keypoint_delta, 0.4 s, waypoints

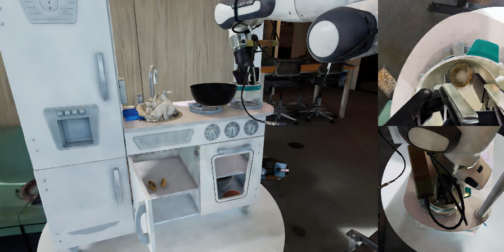R 238 161 881, 18 96 -22, -79 0 -62, 35. Camera 669, -1 32 95, 100 3 0

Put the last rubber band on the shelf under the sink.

R499518498496500498502500503
